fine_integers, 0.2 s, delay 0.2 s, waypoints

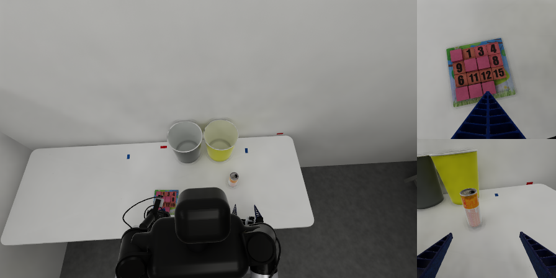R 187 -243 132, 98 -7 -19, -8 -99 -7, 103. L 209 204 85, 56 -14 -81, -26 -97 -1, 0. Camera -32 -39 1346, 47 -2 -88, -6 -100 -1
18672,-24330,13245,-24211,1683,-19939,10340,20864,20428,8489,29015,-3918,9337,0

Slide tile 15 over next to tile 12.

18672,-24330,13245,-24211,1683,-19939,10340,21338,19841,7825,29204,-4161,8425,0
